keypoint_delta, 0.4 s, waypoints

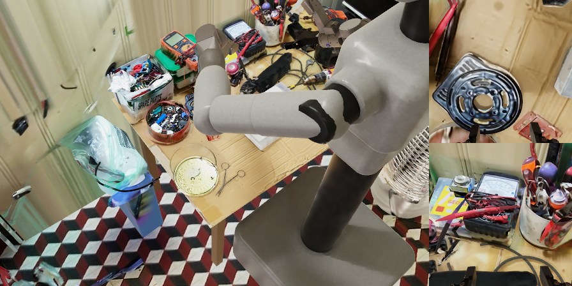R 268 1080 1149, -60 58 55, 67 -1 74, 70. L -16 1162 950, 0 100 4, 83 3 -55, 57. Camera 1239, 0 83 56, 100 -1 0

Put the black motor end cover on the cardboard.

L503561504495499492506502491
